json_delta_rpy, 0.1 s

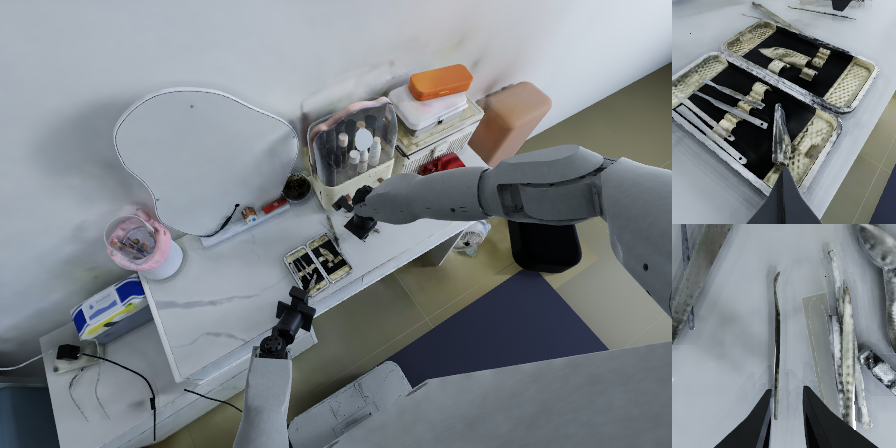R 540 -262 23, 6 1 -100, 36 -93 1, 19. L 442 -27 23, 54 -69 -49, -79 -62 0, 0. Base. Head -28 62. Camera 181 27 966, 40 -22 -89, -49 -87 0

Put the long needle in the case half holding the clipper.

{"right": {"position": {"x": 0.0, "y": 1.3, "z": 0.0}, "rotation": {"roll": 0.1, "pitch": 0.1, "yaw": 0.1}, "grip": 0.22}}
